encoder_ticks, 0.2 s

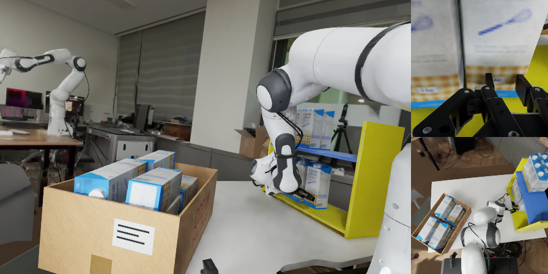R joints 7 71 -32 -84 -65 137 -40, 627 -396 72, 3 -93 -36, -100 -4 0, 33. Camera -176 382 359, 96 -29 -7, -28 -95 12
2133,2856,1686,1090,1306,3611,1596,33

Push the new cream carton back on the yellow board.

2108,2898,1670,1140,1282,3636,1602,34
